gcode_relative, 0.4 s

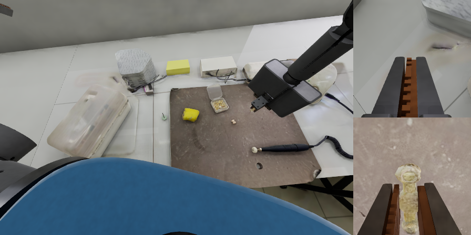R 412 -185 96, 2 3 -100, 72 70 3, 8. L 372 480 365, 65 0 -76, -40 -85 -33, 0. Base. Head 15 66. Camera 147 17 486, 39 15 -91, 24 -97 -6

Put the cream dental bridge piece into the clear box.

T1 G91 G1 X27.5 Y83.4 Z-16.3 A2.0 B-1.4 C-9.4 S2.4
